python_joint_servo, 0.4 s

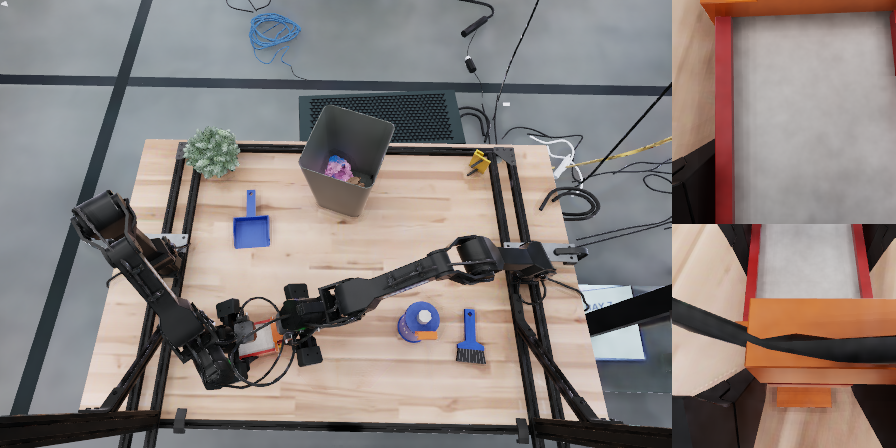R joints 18 140 113 -23 2 1, -168 139 57, -15 62 -77, 97 25 1, 44. L joints -51 92 45 -28 -26 -62, -188 223 32, 10 -46 -88, -98 -22 1, 72. Camera -312 22 1031, 40 0 -92, 2 -100 0
right.servo_j([0.307, 2.441, 1.971, -0.405, 0.030, 0.024])
right.gripper.move(0.044)
left.servo_j([-0.897, 1.608, 0.777, -0.489, -0.457, -1.080])
left.gripper.move(0.072)

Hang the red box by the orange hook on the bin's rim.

right.servo_j([0.306, 2.446, 1.981, -0.409, 0.030, 0.023])
right.gripper.move(0.059)
left.servo_j([-0.892, 1.610, 0.777, -0.481, -0.472, -1.080])
left.gripper.move(0.031)
